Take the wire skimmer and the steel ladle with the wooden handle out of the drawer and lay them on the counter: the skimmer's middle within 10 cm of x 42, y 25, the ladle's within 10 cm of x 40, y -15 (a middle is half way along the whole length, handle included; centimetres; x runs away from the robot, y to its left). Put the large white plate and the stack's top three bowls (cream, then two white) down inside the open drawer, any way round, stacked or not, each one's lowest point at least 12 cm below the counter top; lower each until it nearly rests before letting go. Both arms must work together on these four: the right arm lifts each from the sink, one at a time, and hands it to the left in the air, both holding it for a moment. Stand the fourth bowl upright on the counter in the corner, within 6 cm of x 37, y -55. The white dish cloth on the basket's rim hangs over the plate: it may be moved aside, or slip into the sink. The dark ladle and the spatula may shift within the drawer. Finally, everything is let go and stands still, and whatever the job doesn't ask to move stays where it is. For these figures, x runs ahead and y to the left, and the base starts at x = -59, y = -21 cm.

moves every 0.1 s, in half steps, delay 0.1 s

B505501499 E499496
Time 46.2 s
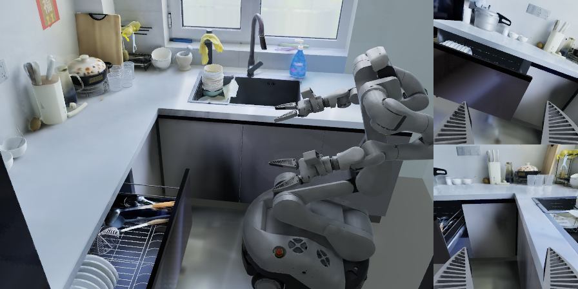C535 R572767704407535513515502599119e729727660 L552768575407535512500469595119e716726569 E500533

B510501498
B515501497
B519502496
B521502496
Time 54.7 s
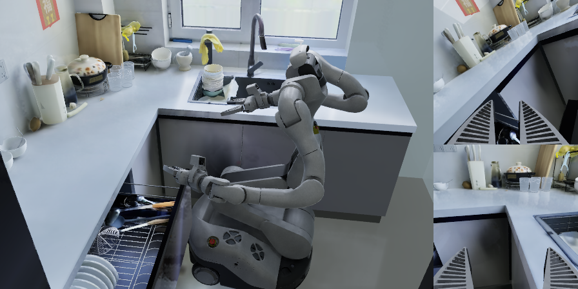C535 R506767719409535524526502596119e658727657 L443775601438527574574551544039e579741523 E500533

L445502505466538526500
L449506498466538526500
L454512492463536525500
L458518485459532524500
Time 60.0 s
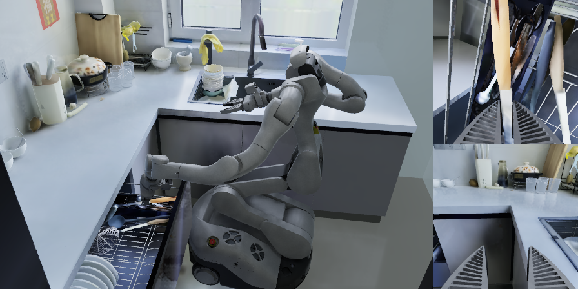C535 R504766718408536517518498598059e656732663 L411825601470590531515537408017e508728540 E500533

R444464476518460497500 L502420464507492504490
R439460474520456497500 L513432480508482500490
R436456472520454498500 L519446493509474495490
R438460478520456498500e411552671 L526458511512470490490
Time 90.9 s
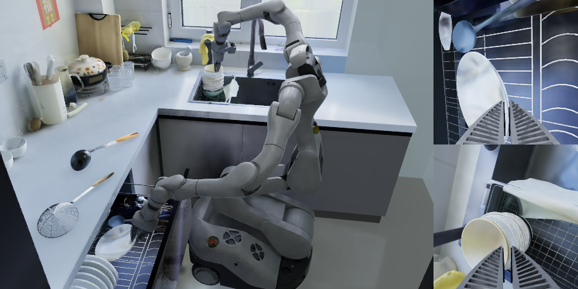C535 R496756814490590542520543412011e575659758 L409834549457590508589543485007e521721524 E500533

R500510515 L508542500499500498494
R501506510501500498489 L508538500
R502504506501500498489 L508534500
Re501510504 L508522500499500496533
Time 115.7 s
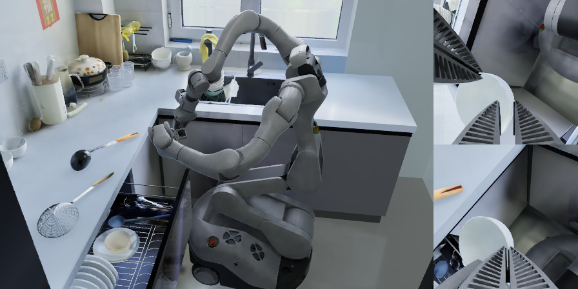C535 R448766657466591523583518553002e524646691 L441775643498569572530569434013e507712531 E500533

L494496502
L497496503
L497498503
L497498503
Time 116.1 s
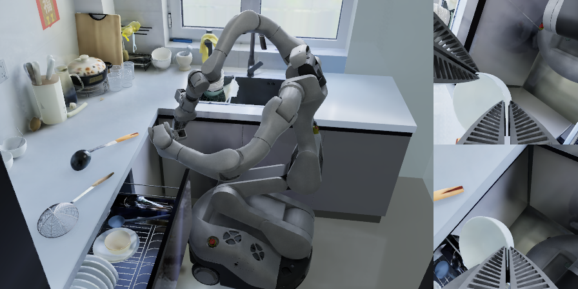C535 R448766657466591523583518553002e524646691 L441776643498570572530569434005e507712531 E500533

L497496503
L496496501
L497498503
L497498503
L497496503
L497498503
L497498503
L497496503
L497496503
L497498503
L497498503
R504502501499500498540 L497498503
R504502501499500498540 L497496503
R502500501500500500528
R503500503500500500506
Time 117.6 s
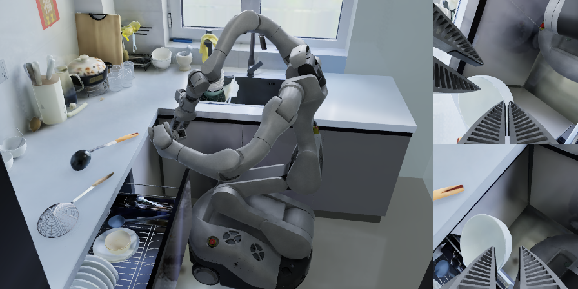C535 R448766656466591523583518553039e524646691 L440775643497569572530569435003e507712531 E500533

hold
hold
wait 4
R503486497
R509474493
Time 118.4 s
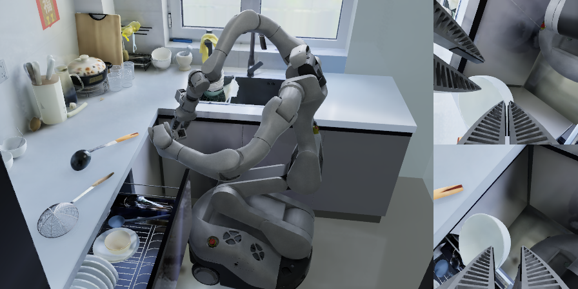C535 R449766656466591523583518553042e525645692 L440775643497569572531569435003e507712531 E500533

R518456497500502500500 L502506485498496499498
R524444506500506500500 L503510472496492499498
R523450529497514503488 L509524443491484496498
R522462548495518505488 L513534421488478493498e550456449
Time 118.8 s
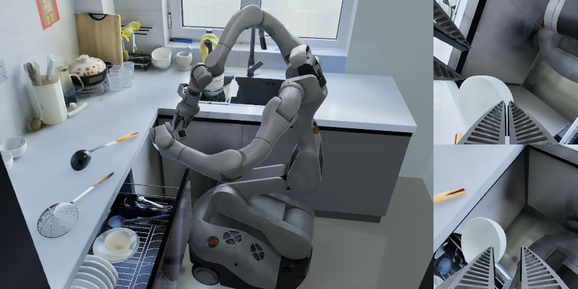C535 R453758656467591523584518550039e528640693 L441776640495570571534568435003e510710528 E500533

R521476581491528507495 L517548398485472490498e558446446
R523484604490534507500 L513550384483470490498
R525488626488540508500 L516558386482472486498
R527486627488542508500 L513556390481474485498
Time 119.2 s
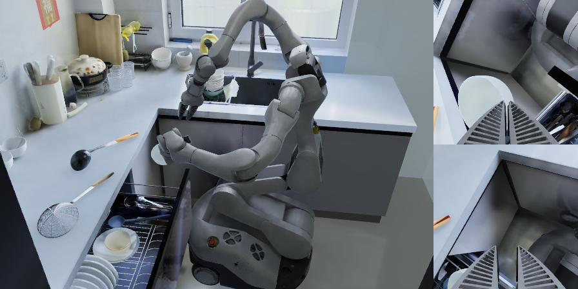C535 R457754673467591524592525531029e534635704 L443782622486576563550561438003e520701519 E500533

R529486631488544510500 L501550394483474484498e529482486
R528486629488544510500 L493550394483474482498e523504492
R529488631488544508500 L499572399483472478498
R528486629486544508500e558518594 L480556406486470485498
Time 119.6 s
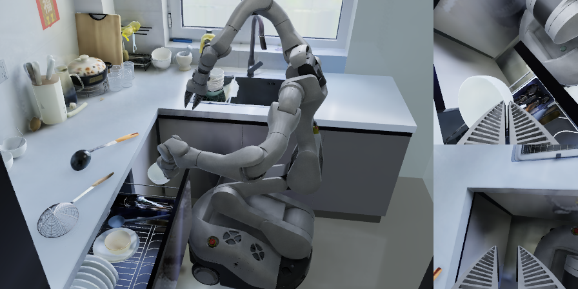C535 R463752699470592526595532500029e542635722 L442792602485584551567547443003e525696517 E500533

R527486627486542510500e563524590 L461542413486470494498
R529490627486544508500 L453542415487470497498e512538497
R531490626486544508500 L445538422486470502498e512552497
R527486627486544510500 L458554431487468499498
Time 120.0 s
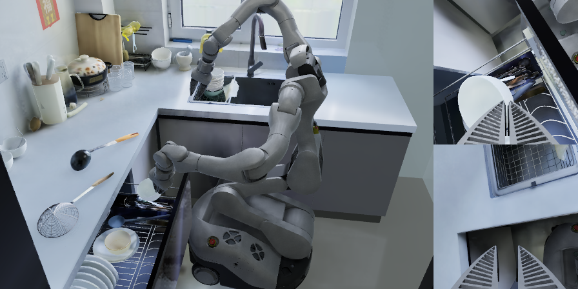C535 R469750725472592526588535469029e554639738 L432799584477589539579540454003e526699516 E500533

R525484626486544510500 L450542433488470503498
R525484628486544510500 L439532430490472507498
R529486627488542510500 L436530429490474507498e496542509
R529486627490542509500 L437528430490474507498e493546512
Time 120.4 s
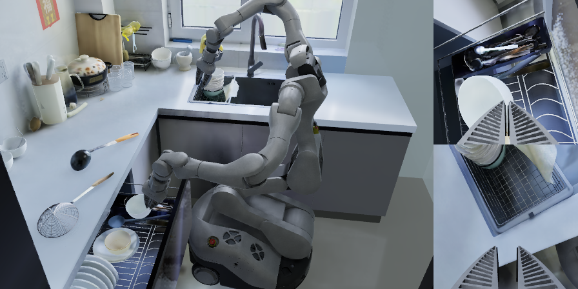C535 R475748750475593526572536441029e567644749 L422807570468591526586539468003e526705517 E500533

R538490627494542508495 L442530435491474507498
R544492627500542506495 L443528431492476508498
R549494623504540505500 L445522437492480508498
R559498621505540503500 L453520443491484507498
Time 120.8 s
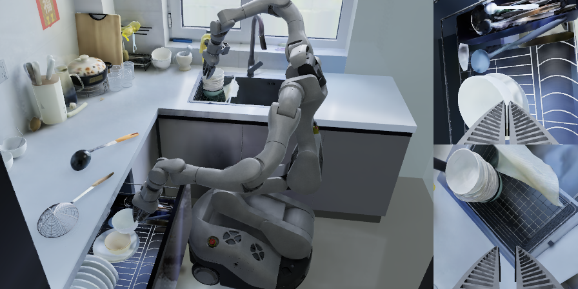C535 R483746775478593530551537422024e576649754 L411814556460591514589542480003e524712519 E500533

R559500612506536500500 L464510460495488505498
R557502607506534500500 L473504470497492505498
R550504588506530500500 L485502483
R543506571504524499500 L494500493
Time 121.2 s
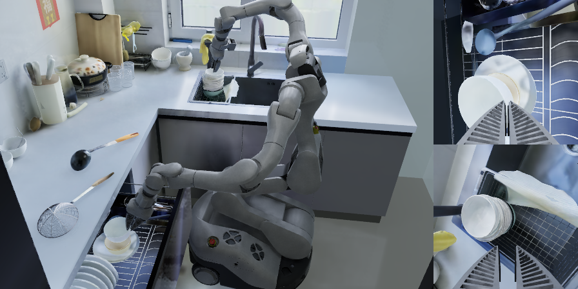C535 R494746797485591539530542414024e579653756 L405817549457590508589544486003e522715521 E500533

R531506550502516499500e498500501 L497498497
R525506537502512499500e498496499 L497500497
R505498517 L497500497
R498496507 L499498496
